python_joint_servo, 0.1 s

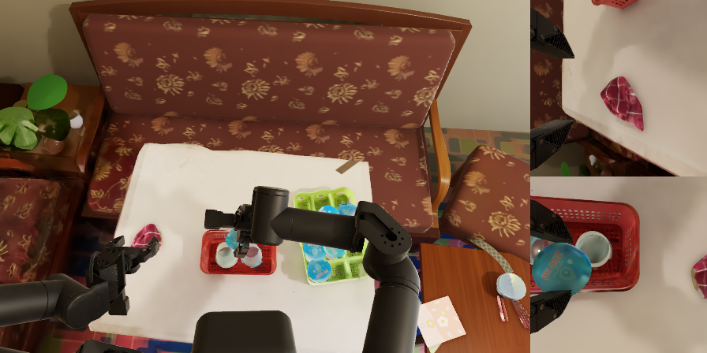R joints -82 -18 91 -100 -50 69 30, 408 65 76, -1 26 -96, 100 5 0, 65. L joints 11 122 -31 -146 -69 18 -36, 370 339 142, 64 3 -77, -4 100 1, 85. Camera 58 -40 1220, 45 3 -90, 6 -100 0
right.servo_j([-1.432, -0.321, 1.589, -1.748, -0.867, 1.196, 0.516])
right.gripper.move(0.065)
left.servo_j([0.199, 2.137, -0.535, -2.540, -1.199, 0.323, -0.631])
left.gripper.move(0.085)

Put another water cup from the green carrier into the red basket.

right.servo_j([-1.455, -0.329, 1.580, -1.764, -0.879, 1.211, 0.529])
right.gripper.move(0.066)
